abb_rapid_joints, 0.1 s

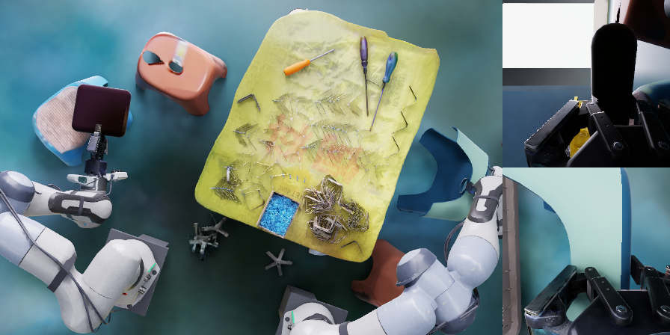R joints -31 70 -9 -72 36 141 121, 602 -718 -137, 21 15 -97, -3 -99 -16, 46. L joints 75 77 -3 -123 -119 84 108, 363 591 -142, 97 23 -2, -1 -2 -100, 38. Camera 410 51 1592, 0 0 -100, 33 -94 0
T_ROB_R: MoveAbsJ [-30.9,70.0,-9.1,-71.6,36.3,140.5,120.5], vmax, fine, tool0;
T_ROB_R: g_MoveTo 46.5;
T_ROB_L: MoveAbsJ [74.7,77.2,-3.4,-123.5,-119.3,83.7,108.4], vmax, fine, tool0;
T_ROB_L: g_MoveTo 38.0;

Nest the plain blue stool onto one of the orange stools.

T_ROB_R: MoveAbsJ [-31.1,70.8,-9.0,-70.3,36.4,140.3,120.7], vmax, fine, tool0;
T_ROB_R: g_MoveTo 5.8;
T_ROB_L: MoveAbsJ [78.1,75.8,-1.7,-126.8,-119.3,79.9,110.4], vmax, fine, tool0;
T_ROB_L: g_MoveTo 0.0;
